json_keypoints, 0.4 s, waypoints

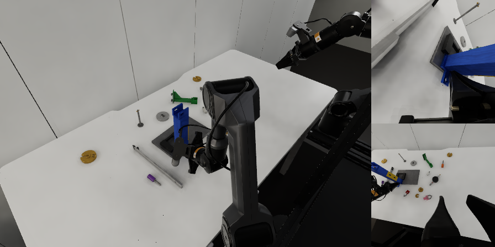R 229 -258 280, 64 15 -76, 11 -99 -10, 48. L 336 125 30, 72 -24 -65, 38 -65 66, 0. Camera -30 517 686, 50 -52 -69, -72 -69 0
{"right": {"points": [152.4, -275.5, 370.7, 225.2, -224.1, 283.5, 232.8, -291.0, 276.7]}, "left": {"points": [249.9, 153.2, 108.4, 340.1, 118.1, 36.8, 332.5, 131.1, 23.6]}}

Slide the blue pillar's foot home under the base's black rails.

{"right": {"points": [152.4, -275.3, 370.1, 225.0, -223.7, 282.5, 232.6, -292.0, 275.8]}, "left": {"points": [258.9, 152.2, 109.2, 349.9, 116.5, 38.9, 342.5, 129.5, 25.6]}}
